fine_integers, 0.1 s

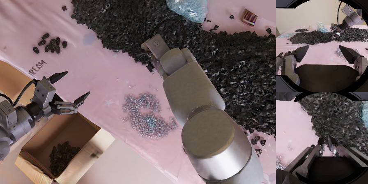R 675 115 36, 38 46 -81, 91 -34 23, 16. L 420 216 152, 96 -15 -25, -15 -99 1, 98. Camera 189 -161 953, 35 24 -91, 57 -82 0
67530,11469,3559,-22790,-17125,-9099,1563,42030,21572,15222,24016,-1674,18597,9840

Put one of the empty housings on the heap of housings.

66496,9785,4792,-22779,-17717,-8577,1778,42030,21571,15222,24016,-1674,18597,9840
